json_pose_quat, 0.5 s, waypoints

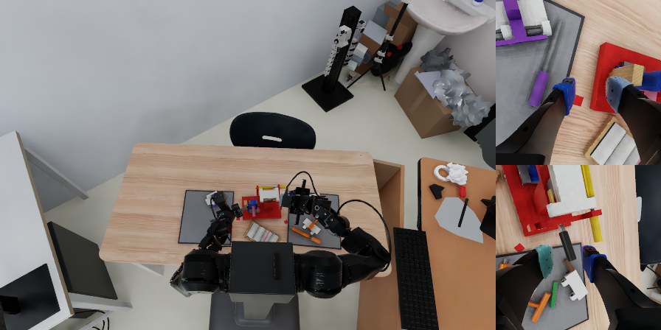R 312 -119 182, 48 42 -77, 88 -17 45, 25. L 308 109 80, 64 -14 -76, 23 -90 36, 30. Camera -111 17 1246, 47 2 -88, 2 -100 -2
{"right": {"position": [0.312, -0.119, 0.182], "rotation": [0.011, 0.686, 0.644, 0.337], "gripper": 0.025}, "left": {"position": [0.308, 0.109, 0.080], "rotation": [0.136, 0.922, 0.171, 0.321], "gripper": 0.030}}

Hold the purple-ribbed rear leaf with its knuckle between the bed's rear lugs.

{"right": {"position": [0.300, -0.087, 0.244], "rotation": [-0.182, 0.811, 0.464, 0.307], "gripper": 0.026}, "left": {"position": [0.350, 0.187, 0.053], "rotation": [-0.096, 0.894, 0.227, 0.375]}}
